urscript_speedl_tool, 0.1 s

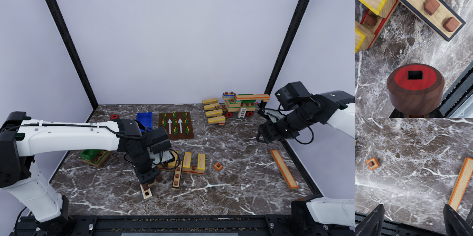R 326 453 413, -14 92 38, 97 5 24, 63. L -110 554 312, 8 99 6, 52 1 -85, 31. Camera 660, -1 65 76, 100 1 0

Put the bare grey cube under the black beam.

speedl(in_tool([0.000, 0.000, 0.000, 0.04, 0.02, 0.02]), a=5) # right
rq_move(83) # right
speedl(in_tool([0.003, -0.014, 0.035, 0.00, 0.00, 0.00]), a=5) # left
rq_move(255) # left
